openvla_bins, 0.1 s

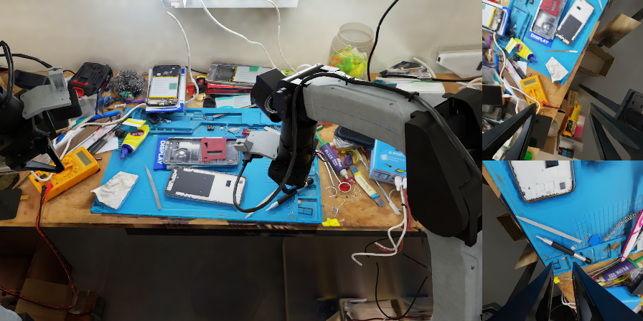R 93 43 781, 0 60 80, 36 -75 56, 29. L -313 -19 670, 32 49 81, 41 70 -58, 77. Camera 703, -1 -62 -78

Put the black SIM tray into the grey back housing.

130 131 128 128 127 126 74 128 128 128 128 128 128 203
